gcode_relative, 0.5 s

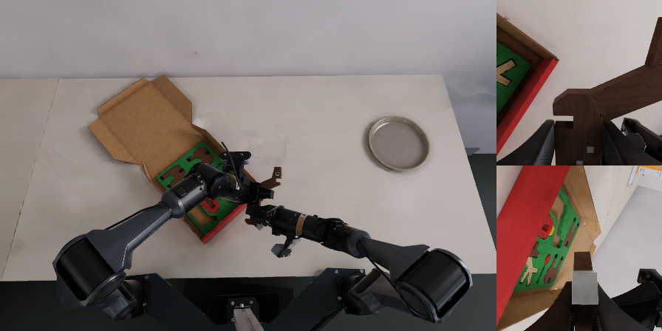R 202 -27 139, 37 85 -38, -11 45 89, 10. L 240 -30 158, 11 -43 -90, -23 -89 40, 35. Camera 7 -11 956, 37 -1 -93, -2 -100 0

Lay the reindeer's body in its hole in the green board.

T1 G91 G1 X0.0 Y0.0 Z0.0 A0.0 B0.0 C0.0 S30.1
T2 G91 G1 X1.0 Y0.2 Z-0.3 A0.0 B0.0 C-0.1 S0.0
